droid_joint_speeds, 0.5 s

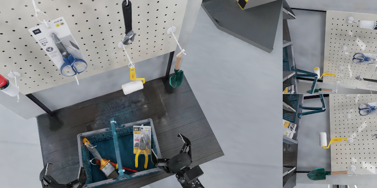R joints 29 -5 6 -99 -4 -20 1, 406 -181 205, 99 14 -2, 14 -99 -5, 107. L joints 18 7 -4 -92 12 -18 -24, 450 153 222, 89 -44 4, -45 -89 10, 107. Camera 278 -50 959, 39 -15 -91, -36 -93 0

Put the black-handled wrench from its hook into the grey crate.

[0.08, -0.26, 0.08, -0.94, -0.13, 0.79, -0.31, 0.05, 0.00, 0.00, 0.00, 0.00, 0.00, 0.00, 0.00, 0.00]
